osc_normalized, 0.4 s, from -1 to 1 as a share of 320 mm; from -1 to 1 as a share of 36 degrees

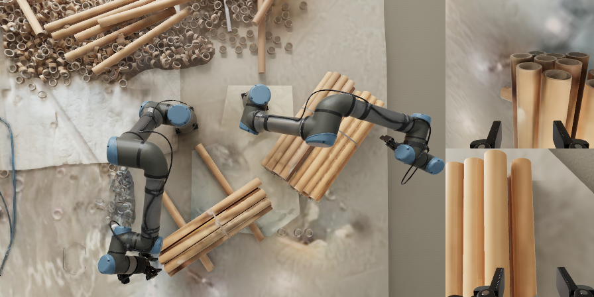R -403 -802 211, 42 0 -91, -74 -58 -34, 54. L -711 509 267, -45 -38 -81, 78 27 -56, 54. Camera -248 62 1624, 2 -1 -100, -25 -97 1

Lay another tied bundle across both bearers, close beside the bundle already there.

[0.120, -0.092, -0.015, 0.088, -0.073, 0.023, -0.24, 0.000, 0.000, 0.000, 0.000, 0.000, 0.000, -0.23]
